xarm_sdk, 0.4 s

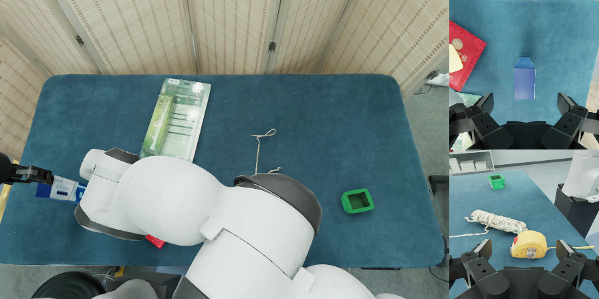R 291 69 103, -14 -87 -47, -98 18 -4, 85. L 279 466 270, 9 3 -100, -8 100 2, 85. Camera 149 -3 870, 38 4 -93, 8 -100 -1
right.set_servo_cartesian([291.3, 69.1, 103.4, -175.2, -62.0, -104.4])
right.set_gripper_position(849)
left.set_servo_cartesian([279.0, 465.8, 270.4, 179.0, 5.5, -175.4])
left.set_gripper_position(848)

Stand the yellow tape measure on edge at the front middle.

right.set_servo_cartesian([285.6, 69.5, 121.4, -180.2, -62.5, -100.1])
right.set_gripper_position(850)
left.set_servo_cartesian([278.9, 465.8, 270.3, 179.0, 5.4, -175.4])
